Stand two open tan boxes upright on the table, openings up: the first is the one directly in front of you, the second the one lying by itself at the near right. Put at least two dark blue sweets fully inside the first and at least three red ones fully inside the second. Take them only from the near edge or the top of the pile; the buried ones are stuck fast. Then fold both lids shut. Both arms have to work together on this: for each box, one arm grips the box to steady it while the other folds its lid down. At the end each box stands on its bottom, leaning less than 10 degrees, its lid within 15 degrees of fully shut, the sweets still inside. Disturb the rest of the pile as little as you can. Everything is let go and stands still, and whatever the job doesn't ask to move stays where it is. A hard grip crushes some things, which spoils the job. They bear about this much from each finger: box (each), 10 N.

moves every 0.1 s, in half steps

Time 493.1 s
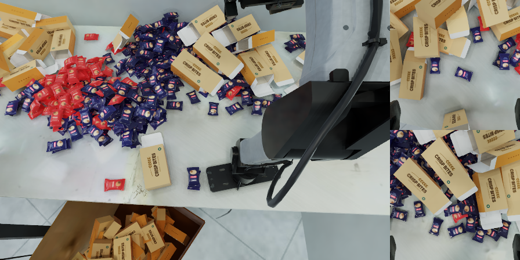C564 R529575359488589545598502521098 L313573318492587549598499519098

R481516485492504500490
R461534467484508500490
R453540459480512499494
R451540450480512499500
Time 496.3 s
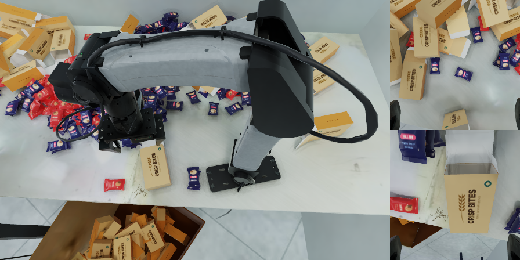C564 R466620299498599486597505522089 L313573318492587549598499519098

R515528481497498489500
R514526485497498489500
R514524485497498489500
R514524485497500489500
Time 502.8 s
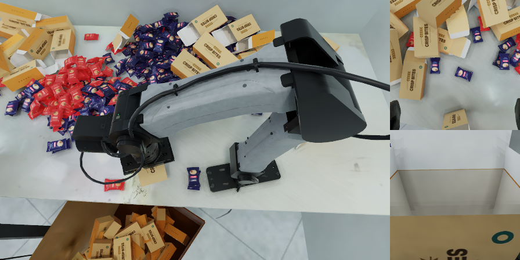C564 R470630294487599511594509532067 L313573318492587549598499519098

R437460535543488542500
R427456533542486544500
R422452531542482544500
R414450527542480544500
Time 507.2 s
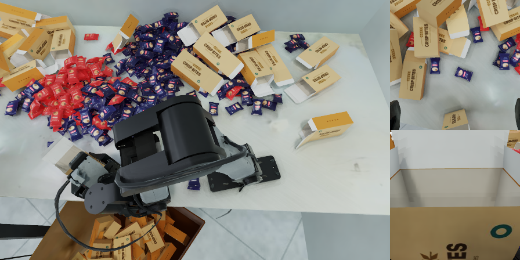C564 R424635292418520553554498584067 L313573318492587549598499519098

R499496502
R499496502
R499496502
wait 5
R500498500499500502529
R500498500499500502529
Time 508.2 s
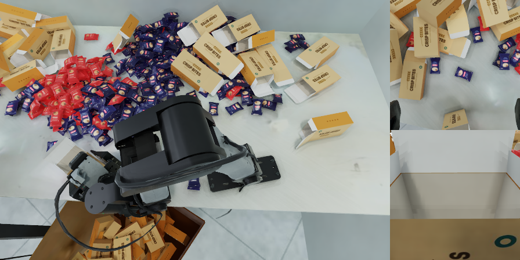C564 R424634292417520553554499584087 L313573318492587549598499519098

R500498500500500500515
hold
hold
hold
L527510507508498502474
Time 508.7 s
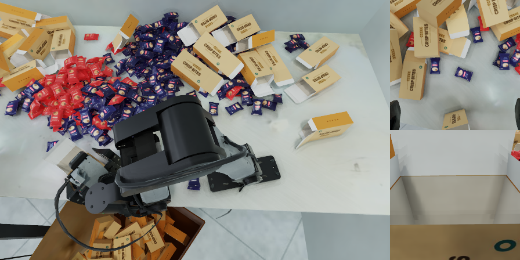C564 R424634292417520553554499584095 L313573318492587549598499519093

L555520512513498505474
L553518512515498506485
R516498494500504500500 L549510511519496505500
R533494486 L545512512521494506500
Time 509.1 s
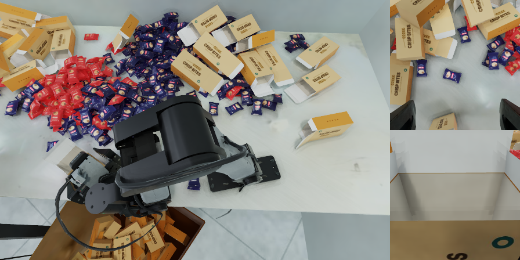C564 R425635292418520553554498584095 L324578318493585553599499515072

R546492481500506500500 L557522511517496505500
R548484475498506501500 L564524508520500503500
R545480477497506503500 L560522509522498504500
R545484477498504501500 L560524507522498502500
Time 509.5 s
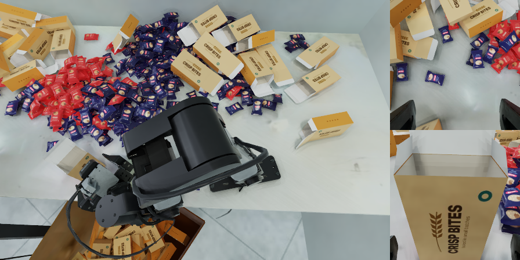C564 R432634288419521554554495584095 L337585317496582558600500508072

R557494503503508490500 L563522506525498500500
R565498527507512481500 L563522506525498500500
R569500545510516476500 L559522503525498500500
R566502556508518475500 L557520503525498498500
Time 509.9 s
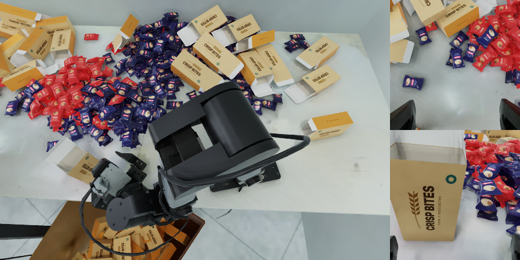C564 R442633290422526558556487582095 L351592315500577564600500499072

R564506564507520475500 L556522500526498496500
R562508570504522476500 L556522500526498494500
R559504573499524479500 L557524496529498493500
R557502573494526482500 L559524497529498493500
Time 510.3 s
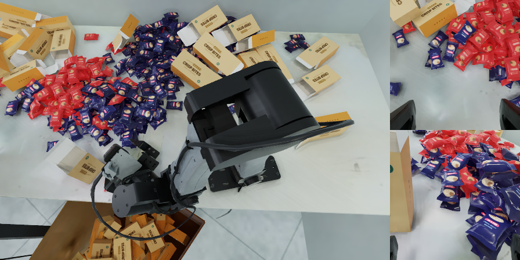C564 R450633301432533566563480575095 L362600312506572569600499492072

R556498572491526485500 L557522494529500491500
R550498569484524490460 L558520492527498491500
R547500564479524493460 L556520490528498489500
R544500561475522493474 L559520487528498487500
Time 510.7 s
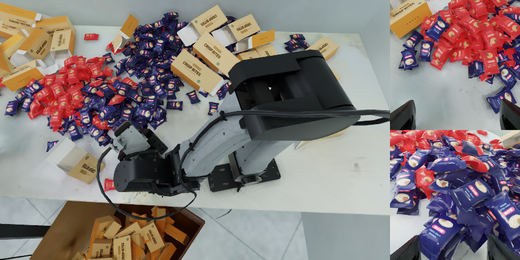C564 R456630311442537572572481567056 L372606308513566574599499484072

R532506537481514495495 L536508497523494490500
R524500535478514498500 L536508495523494490500
R518496536475514502500 L542510488526496488500
R517484546469518506500 L556524475525502490500
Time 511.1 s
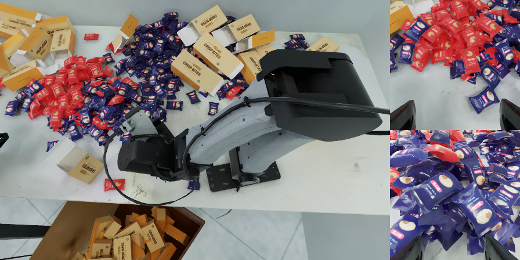C564 R463630321452547574579486560051 L382611303520558579597497478072

R506480531475512508500 L537514485521498491500
R508482525476510506500 L535508486522496487500
R514488526472510503500 L541510478524500486500
R520484540468516504500 L553516464526504486500
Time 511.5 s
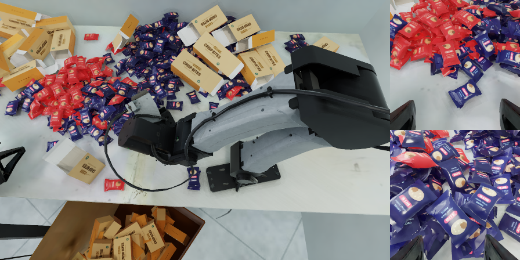C564 R466628327457554572584494554051 L390617297526551582596497471072

R511484528474512506500 L537510477521500489500
R517488523472510505500 L535504476522498485500
R527492524470510503500 L539502471525502484500
R535488532468514502500 L546512458524506486500
